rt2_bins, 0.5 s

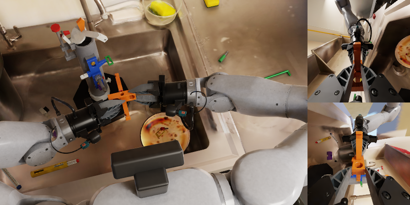R 354 -10 300, 21 98 -5, 18 1 98, 28. L 337 27 303, 31 -95 -5, -19 -1 -98, 14. Camera -71 19 1115, 43 -9 -90, -21 -98 0

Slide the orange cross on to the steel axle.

0 126 120 128 128 128 129 122 127 128 128 128 128 128 255
